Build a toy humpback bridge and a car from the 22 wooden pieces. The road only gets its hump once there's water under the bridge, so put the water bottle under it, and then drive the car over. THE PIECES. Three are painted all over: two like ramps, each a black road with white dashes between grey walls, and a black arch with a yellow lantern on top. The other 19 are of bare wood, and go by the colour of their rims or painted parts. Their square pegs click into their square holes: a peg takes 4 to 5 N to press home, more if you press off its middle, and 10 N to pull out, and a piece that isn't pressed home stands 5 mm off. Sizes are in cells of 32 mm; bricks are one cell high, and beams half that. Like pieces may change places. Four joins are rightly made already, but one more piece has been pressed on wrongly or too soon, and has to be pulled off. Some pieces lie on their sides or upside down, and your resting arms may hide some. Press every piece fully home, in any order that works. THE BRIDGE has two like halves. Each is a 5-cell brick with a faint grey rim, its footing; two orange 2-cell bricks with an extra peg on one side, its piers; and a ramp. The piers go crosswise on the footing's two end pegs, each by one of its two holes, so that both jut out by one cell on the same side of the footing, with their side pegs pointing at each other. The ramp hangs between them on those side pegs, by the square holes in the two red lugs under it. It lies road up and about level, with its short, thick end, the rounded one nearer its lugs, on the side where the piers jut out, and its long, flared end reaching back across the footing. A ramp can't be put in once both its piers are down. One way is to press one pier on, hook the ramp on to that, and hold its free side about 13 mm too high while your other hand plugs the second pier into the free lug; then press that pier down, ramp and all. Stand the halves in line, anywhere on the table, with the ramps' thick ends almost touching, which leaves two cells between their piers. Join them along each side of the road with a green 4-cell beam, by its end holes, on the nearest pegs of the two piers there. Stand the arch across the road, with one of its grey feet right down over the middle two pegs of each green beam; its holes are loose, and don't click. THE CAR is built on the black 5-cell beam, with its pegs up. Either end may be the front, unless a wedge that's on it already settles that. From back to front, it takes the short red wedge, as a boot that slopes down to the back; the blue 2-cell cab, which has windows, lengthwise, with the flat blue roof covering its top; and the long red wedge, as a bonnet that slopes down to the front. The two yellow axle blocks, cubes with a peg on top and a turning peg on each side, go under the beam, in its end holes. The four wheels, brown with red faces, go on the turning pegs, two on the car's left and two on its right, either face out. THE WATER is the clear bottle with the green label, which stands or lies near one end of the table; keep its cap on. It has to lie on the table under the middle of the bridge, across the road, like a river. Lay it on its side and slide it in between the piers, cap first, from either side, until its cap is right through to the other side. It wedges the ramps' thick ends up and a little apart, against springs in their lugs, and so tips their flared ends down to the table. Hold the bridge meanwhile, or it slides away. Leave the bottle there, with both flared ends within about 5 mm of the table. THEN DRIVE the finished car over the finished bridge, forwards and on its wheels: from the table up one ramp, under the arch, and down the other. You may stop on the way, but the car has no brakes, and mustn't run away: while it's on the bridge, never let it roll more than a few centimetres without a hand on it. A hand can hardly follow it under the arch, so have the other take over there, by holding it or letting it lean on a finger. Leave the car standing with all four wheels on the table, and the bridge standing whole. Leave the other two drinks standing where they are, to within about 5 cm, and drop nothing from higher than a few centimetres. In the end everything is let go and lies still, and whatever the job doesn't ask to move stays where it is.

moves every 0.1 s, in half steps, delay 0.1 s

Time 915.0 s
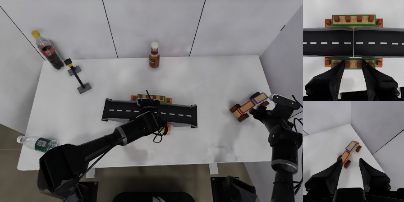C565 R615671323530568567591501458047 L500691317500594533600503492045

L469572467480498521490
L470566469480498521490
L484532483490500508490
L500496496499502498490
L500502494
L496512491
L497506493496500502490
L498498496499500498490
L499500498
L500500500501500497490
L501496497
L499494498
L499494498
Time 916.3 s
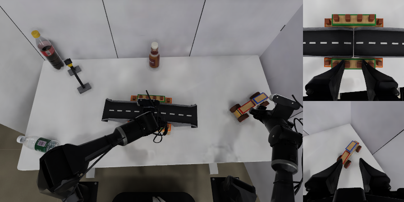C565 R615671323530568567591501458047 L500691317501594534600502493045

L499494498
L499494498
L499494498
L499494498
L499494498
L499494498
L499494498
L499494498
L497494499
L497496499
L500496500
L500494500
L500494500
L500494500
L500498500500500500514
L500500500500500500511
L500498500500500500507
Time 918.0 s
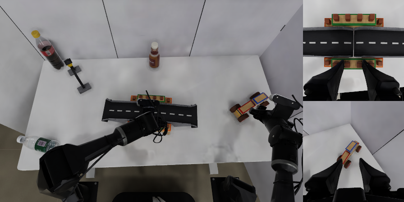C565 R615671323530568567591501458047 L500691316501594533600502493051

L503496503
L503494503
L503494503
L504492505
L503492503
L503492503
L503492503
L503492503
L503492503
L503494503
L504494505
L504494505
L504468498503500497500
L501442493
L478440509504494494500
